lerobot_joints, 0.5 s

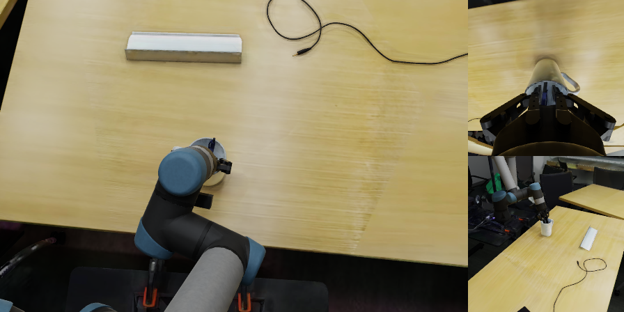R joints -203 -88 144 -165 -86 168, 441 -20 114, 34 -6 -94, 17 99 0, 25. Camera 150 -98 1150, 28 1 -96, 4 -100 0
{"j1.pos": -202.8, "j2.pos": -88.3, "j3.pos": 143.5, "j4.pos": -165.1, "j5.pos": -85.7, "j6.pos": 167.6, "grip.pos": 29}

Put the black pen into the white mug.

{"j1.pos": -203.7, "j2.pos": -104.3, "j3.pos": 140.3, "j4.pos": -145.9, "j5.pos": -85.4, "j6.pos": 166.8, "grip.pos": 76}
